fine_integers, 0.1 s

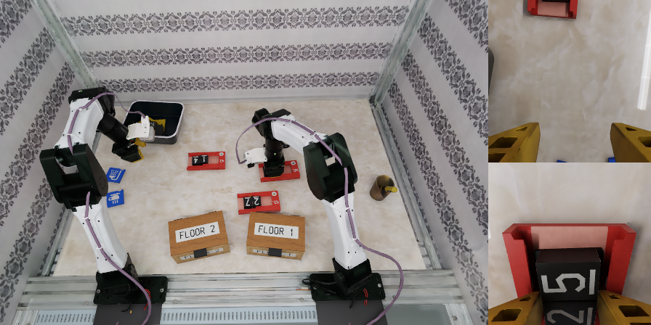R 387 -122 28, -1 -2 -100, 99 11 -1, 33. L 400 310 134, 3 -37 -93, -100 -10 1, 46. Camera -167 -41 893, 56 2 -83, -1 -100 -3
38687,-12186,2788,20939,23294,-325,3345,40031,31012,13382,21131,-19089,3988,4570

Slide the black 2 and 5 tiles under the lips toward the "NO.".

38687,-12187,2788,20945,23296,-322,3007,40022,30993,13390,21125,-19081,3995,4589
